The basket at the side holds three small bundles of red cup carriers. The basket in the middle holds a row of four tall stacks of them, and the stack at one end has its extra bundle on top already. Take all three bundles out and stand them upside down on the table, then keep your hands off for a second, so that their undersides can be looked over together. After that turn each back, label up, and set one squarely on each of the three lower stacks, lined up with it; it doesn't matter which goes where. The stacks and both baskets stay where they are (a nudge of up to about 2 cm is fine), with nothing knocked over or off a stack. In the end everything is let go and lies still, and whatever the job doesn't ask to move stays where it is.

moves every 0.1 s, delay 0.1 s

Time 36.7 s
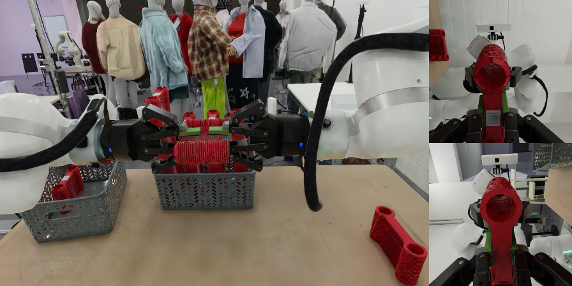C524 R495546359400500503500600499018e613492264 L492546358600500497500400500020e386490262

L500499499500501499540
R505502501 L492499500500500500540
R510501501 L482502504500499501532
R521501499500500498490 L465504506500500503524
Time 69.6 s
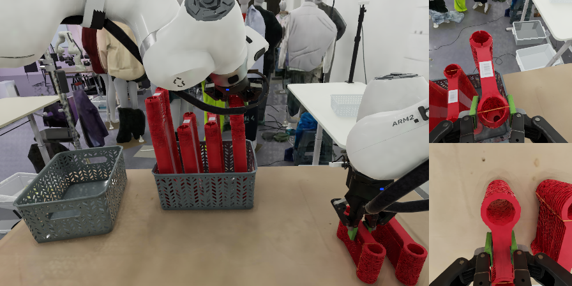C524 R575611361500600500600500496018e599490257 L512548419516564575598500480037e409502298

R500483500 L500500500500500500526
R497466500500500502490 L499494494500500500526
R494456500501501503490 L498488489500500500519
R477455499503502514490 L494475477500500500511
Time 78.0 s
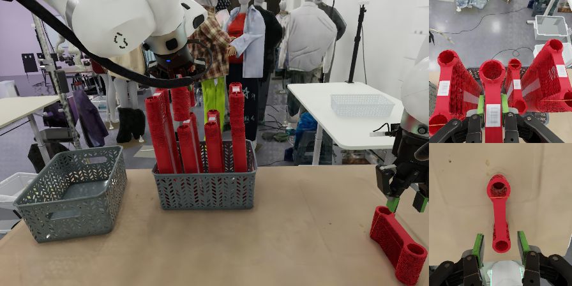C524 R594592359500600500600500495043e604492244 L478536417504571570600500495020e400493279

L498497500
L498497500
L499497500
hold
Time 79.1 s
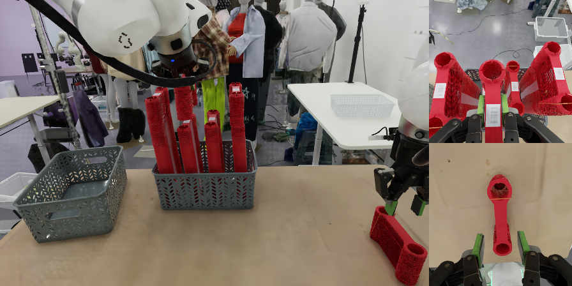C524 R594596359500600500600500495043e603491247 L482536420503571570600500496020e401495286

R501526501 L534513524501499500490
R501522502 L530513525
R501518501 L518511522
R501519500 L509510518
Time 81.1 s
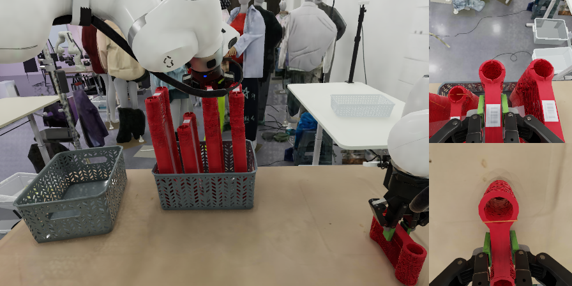C524 R594611359500600500600500495019e602490254 L494547434503571571600500496020e407505305

R500500501500500500481 L500505500500500501490
R500500501500500500481 L500506500
R500500500500500500481 L500500500
hold
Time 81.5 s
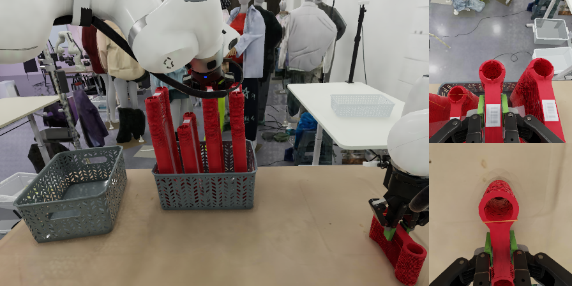C524 R594611360500600500600500495018e602490254 L494547434502570571600501496020e407505305

hold
hold
hold
hold
hold
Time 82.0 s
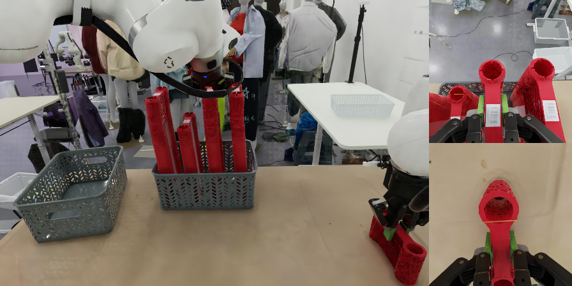C524 R594611360500600500600500495018e602490254 L494547434502571571600501496020e407505305

hold
R500492500 L500500500500500500529
R500483500 L500500500500500500529
R497465500500500502490 L500493494501500500529
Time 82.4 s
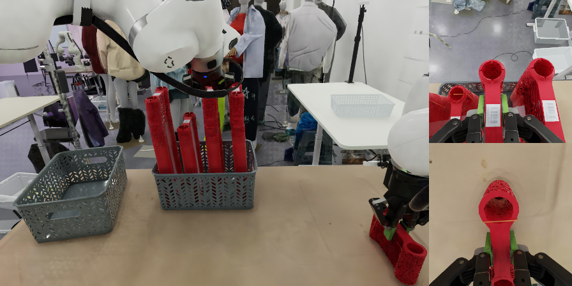C524 R594609360500600501600501495018e603491251 L494547434502571571600501496028e407505304

R493454499500501503490 L500487489500500500521
R471453499503502513490 L498474477500500500512
R452460500505504522490 L497466470
R443468500506504528490 L490475457492499496500
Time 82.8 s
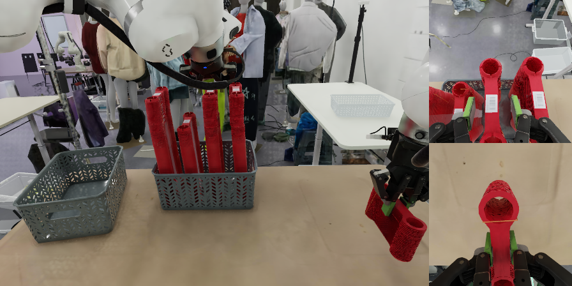C524 R583590359482598505598519492018e607493242 L494537426502570571600500496049e405501298

R445470501506504527490 L485488448484498491500
R444470502507504527490 L480509453478499487500
R443469501507504527490 L480522459477499486500
R444469501507505528490 L482529462479500483500
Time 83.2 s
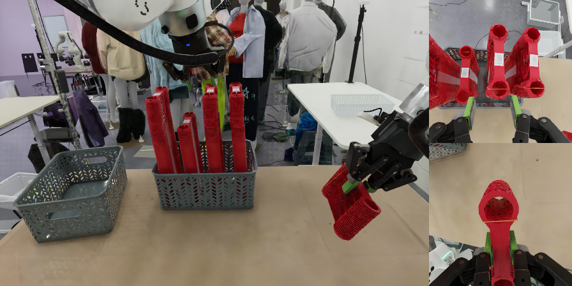C524 R559577359445582515582556489018e617497236 L488537406514586549598483502049e402494282

R444469501507505528490 L482523462482499480500
R443470502507505527490 L481515463488499476500
R443469502507504527490e529509513 L484513466493500473500
R444468503507505527490e532508525 L485511472497500471500
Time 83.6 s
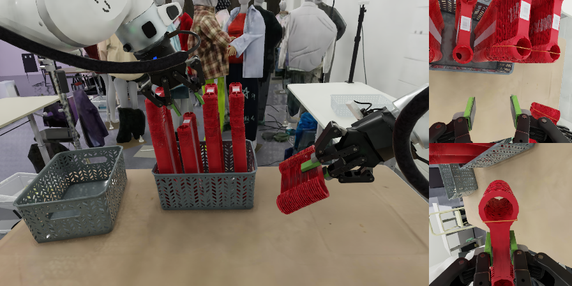C524 R535564359419553525552585491018e629502238 L483544392543584532587452508049e399491266

R445468503507505528490 L486510472499500471500
R445468502507505527490 L488504475502499471500
R445467503507505528490 L489503477503498472500
R447470508506506524490e484486540 L490502479504498472500
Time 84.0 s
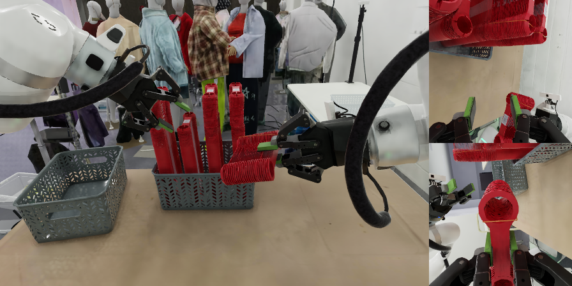C524 R514553359407520533519598495018e637503252 L479546381574559533560420508049e395491250

R445473510506506522490e462476529 L489502480504498472500
R453482513505504514490e457475522 L489502480504498472500
R465491515503503506490e463481517 L490502479504499472500
R488495510 L496501482504498475500
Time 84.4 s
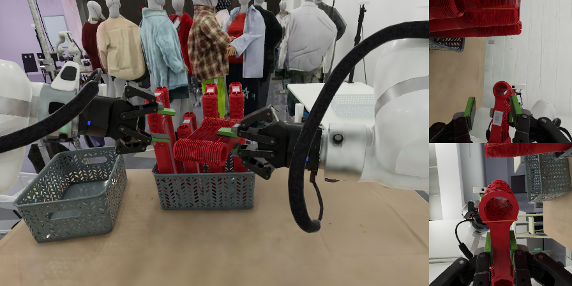C524 R497547362407500537500600499018e630498262 L475545373590522537522403504049e388492243

R500495503 L502502484504498477500
R503497500 L516501489502499486500
L523503495501499493500
R500498501 L529501501
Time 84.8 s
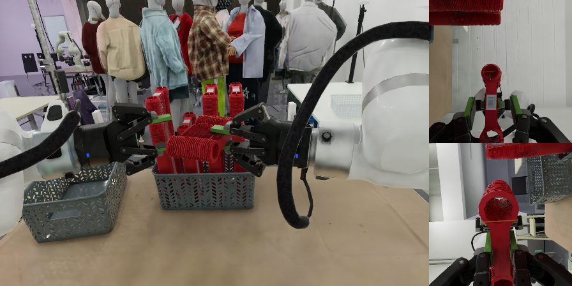C524 R497547362407500537500600499018e627497263 L481545368593499538499400499049e386492244

R500497501 L528503501
R500498501 L523503501
L519503501
L509503501
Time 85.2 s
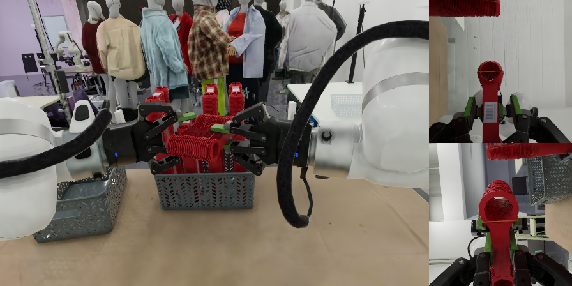C524 R497546362407500538500600500018e627497263 L492545368592499538499400499049e389491248

L502503501
L497503501
L497502500
L498503500
L498503500
L498502500
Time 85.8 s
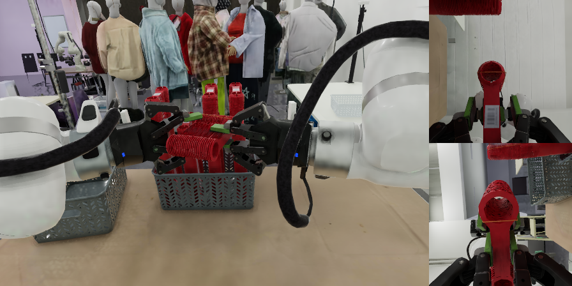C524 R497546362407500538500600500018e626497263 L493545368592499539499400500049e389491249

hold
hold
hold
hold
L502500499500500500460
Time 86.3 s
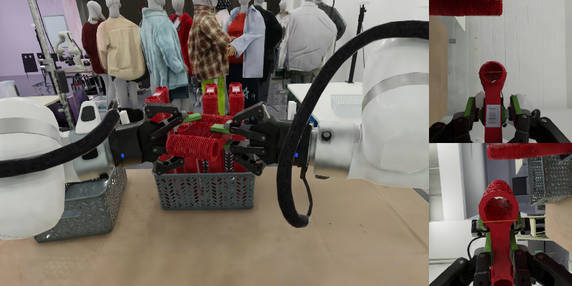C524 R497546362407500538500600500018e626497263 L492546368592499539499400500049e389491249

L503500498500500500460
L503500499500500500460
L501500500500500500464
L501500501500500500473
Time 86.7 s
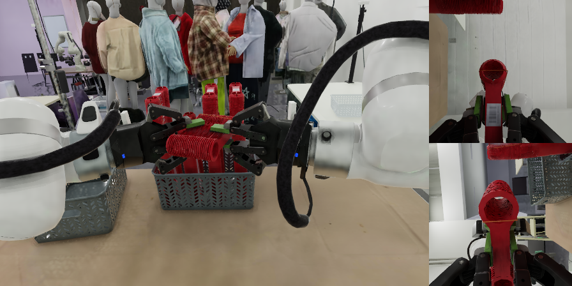C524 R497546363407500538500600500018e626497263 L493546368592499539499400500021e389491249

L501500500500500500480
L501500500500500500481
L501500500500500500481
R500499500500500500531 L500500501
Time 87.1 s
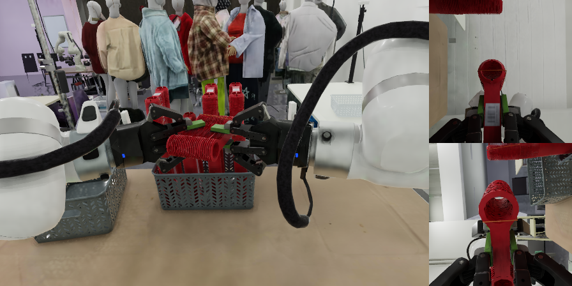C524 R497546363407500538500600500018e626497263 L493546368592499539499400500020e389491249

R500499499500500500531
R506499497500500500531 L493500504
R513501495500500500522 L486500506
R527501490500500500513 L480494507499500507490
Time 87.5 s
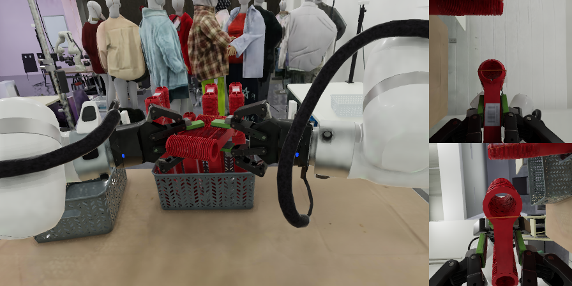C524 R499545362407499538500600500045e630499261 L490546370592500539500400500020e389491248

R534502485499500500505 L481490504498501514490
R538501483 L487480501497501522490
R536501483 L493481498496502525490
R527502488 L496482498495501527490
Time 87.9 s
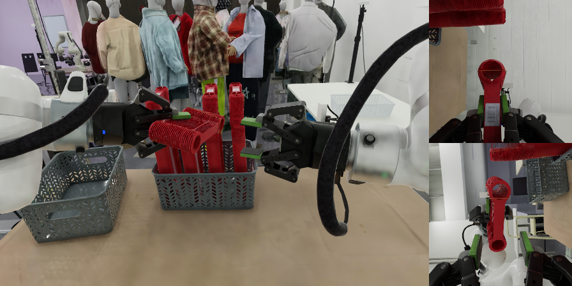C524 R513545356408499538499600500049e642506254 L485541370589527537528404503020e388492242

R519502491 L495482498495501527490
R507503496 L493483498495501528490
R502502498 L493482498495501529490
R500502500 L492483500496500529490
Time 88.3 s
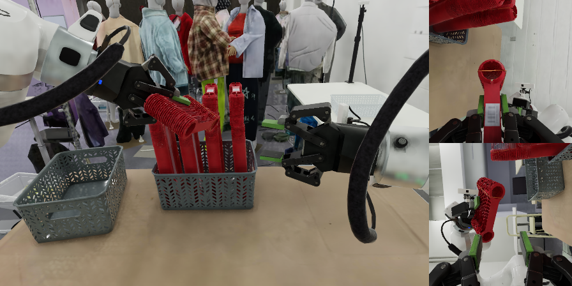C524 R518545354407499538499600500049e648512249 L483533369572561533562422507020e390493240

R500502500 L493484502497499528490
R500502500 L493488505500499528490
R500502500 L493489507502499528490
L492493511506499526490
